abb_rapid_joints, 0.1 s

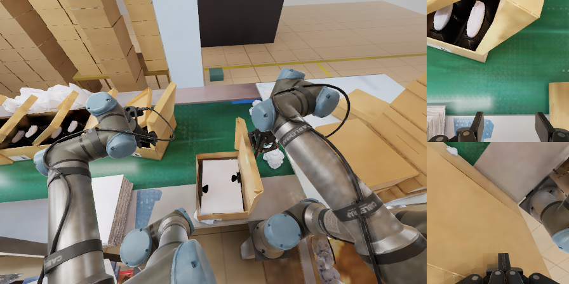R joints -70 -68 -104 -113 113 66, 253 -210 360, -35 27 -90, -74 -67 9, 0. L joints -65 -62 -116 -81 81 23, 386 254 322, 26 -8 -96, 1 -100 9, 62. Camera -93 -16 912, 62 -4 -79, -9 -100 -2
T_ROB_R: MoveAbsJ [-70.0,-67.5,-104.4,-112.8,113.4,66.0], vmax, fine, tool0;
T_ROB_R: g_MoveTo 0.0;
T_ROB_L: MoveAbsJ [-64.8,-62.2,-116.2,-80.8,80.6,23.1], vmax, fine, tool0;
T_ROB_L: g_MoveTo 62.0;

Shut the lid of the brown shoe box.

T_ROB_R: MoveAbsJ [-60.7,-67.6,-106.0,-107.0,115.6,75.8], vmax, fine, tool0;
T_ROB_R: g_MoveTo 0.3;
T_ROB_L: MoveAbsJ [-55.4,-59.5,-114.4,-82.0,79.8,32.8], vmax, fine, tool0;
T_ROB_L: g_MoveTo 67.4;
